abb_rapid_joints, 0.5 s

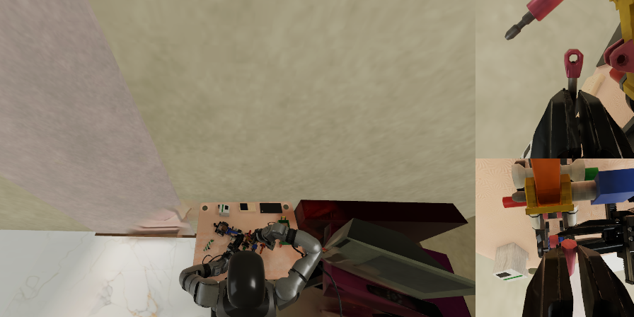R joints -94 -61 80 -18 -80 -52 2, 255 -41 138, 15 42 -89, -90 44 5, 9. L joints -30 43 -76 0 17 5 53, 276 9 89, 81 -56 14, -20 -50 -84, 5. Camera -55 50 1145, 64 0 -77, 2 -100 2
T_ROB_R: MoveAbsJ [-93.5,-60.5,80.0,-18.4,-80.5,-52.5,1.8], vmax, fine, tool0;
T_ROB_R: g_MoveTo 9.4;
T_ROB_L: MoveAbsJ [-29.6,42.8,-75.8,-0.4,17.0,5.5,52.7], vmax, fine, tool0;
T_ROB_L: g_MoveTo 5.2;

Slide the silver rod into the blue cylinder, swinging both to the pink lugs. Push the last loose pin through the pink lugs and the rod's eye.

T_ROB_R: g_MoveTo 0.0;
T_ROB_L: MoveAbsJ [-30.1,42.2,-77.1,-1.2,19.5,10.1,50.9], vmax, fine, tool0;
T_ROB_L: g_MoveTo 0.0;
